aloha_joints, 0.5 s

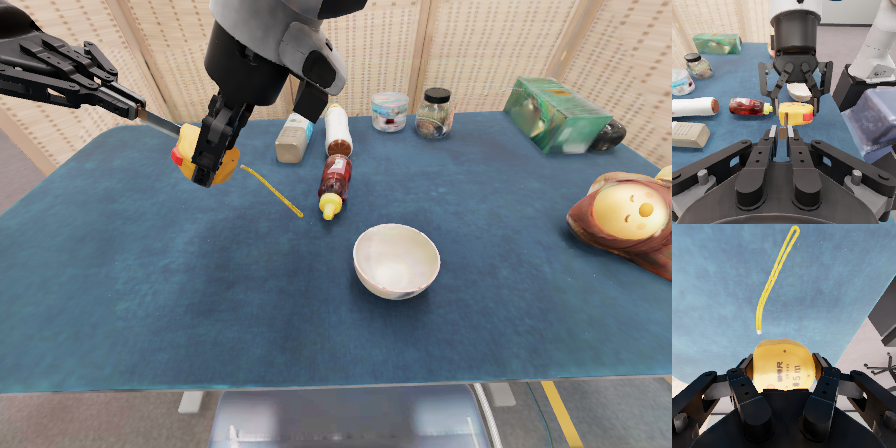R joints -20 20 64 -136 36 162 47, 388 183 174, -6 57 -82, -100 -10 1, 64. L joints -2 2 32 -135 -47 96 97, 414 286 237, -1 -83 -56, -100 -2 3, 11. Camera 105 -5 357, 69 8 -72, 9 -100 -3
[-0.031, 0.043, 0.556, -2.349, -0.820, 1.684, 1.689, 0.12, -0.349, 0.352, 1.122, -2.365, 0.626, 2.821, 0.812, 0.75]

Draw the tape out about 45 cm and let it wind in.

[-0.066, -0.006, 0.519, -2.455, -0.893, 1.815, 1.695, 0.00, -0.349, 0.352, 1.122, -2.365, 0.626, 2.821, 0.812, 0.28]
